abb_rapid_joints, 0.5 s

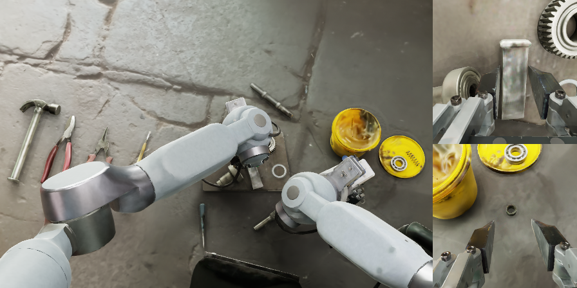R joints -19 65 -59 68 110 24 68, 529 -234 67, 46 -43 -78, -68 -73 0, 40. L joints 20 -86 37 -41 -120 17 -55, 532 13 20, 14 -6 -99, 50 -86 12, 28. Camera 109 -4 1187, 36 9 -93, 24 -97 0
T_ROB_R: MoveAbsJ [-19.5,65.4,-58.7,67.8,109.8,24.2,67.7], vmax, fine, tool0;
T_ROB_R: g_MoveTo 39.8;
T_ROB_L: MoveAbsJ [20.2,-85.5,37.2,-41.5,-120.2,16.5,-54.8], vmax, fine, tool0;
T_ROB_L: g_MoveTo 28.0;

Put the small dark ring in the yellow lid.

T_ROB_R: MoveAbsJ [-20.2,67.6,-59.0,65.2,108.9,26.3,68.4], vmax, fine, tool0;
T_ROB_R: g_MoveTo 36.1;
T_ROB_L: MoveAbsJ [19.1,-85.1,40.3,-41.5,-123.1,15.6,-54.1], vmax, fine, tool0;
T_ROB_L: g_MoveTo 0.0;
